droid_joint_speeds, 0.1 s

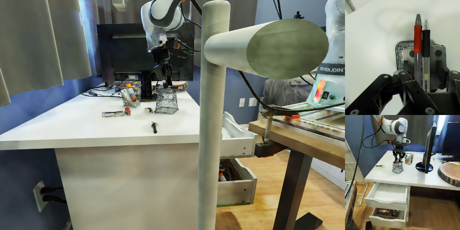R joints 42 40 -2 -93 2 119 2, 467 406 123, -19 -16 -97, -62 78 0, 44. Camera -286 789 250, 84 -45 -31, -48 -88 0

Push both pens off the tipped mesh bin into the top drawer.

[0.00, 0.01, 0.00, 0.01, 0.00, -0.01, 0.00, 0.50]
